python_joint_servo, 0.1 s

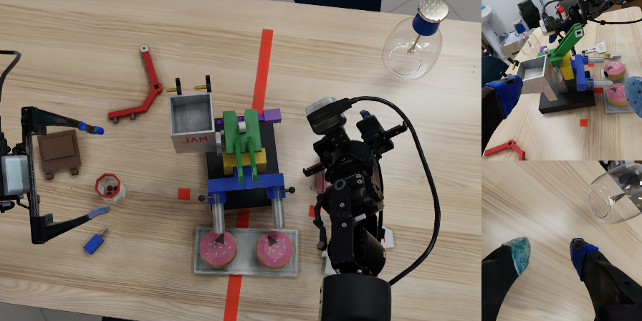R joints 17 0 0 58 -40 9 -17, 426 -160 72, 81 -6 -58, 34 -77 55, 34. L joints -36 -71 73 72 -8 -31 -71, 250 172 234, 25 -96 -14, -93 -20 -30, 91. Camera 60 -25 895, 32 4 -95, 12 -99 0
right.servo_j([0.293, -0.001, -0.001, 1.009, -0.693, 0.160, -0.294])
right.gripper.move(0.034)
left.servo_j([-0.623, -1.245, 1.274, 1.260, -0.137, -0.542, -1.245])
left.gripper.move(0.091)

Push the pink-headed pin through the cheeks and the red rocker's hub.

right.servo_j([0.339, -0.009, -0.029, 1.018, -0.546, 0.155, -0.481])
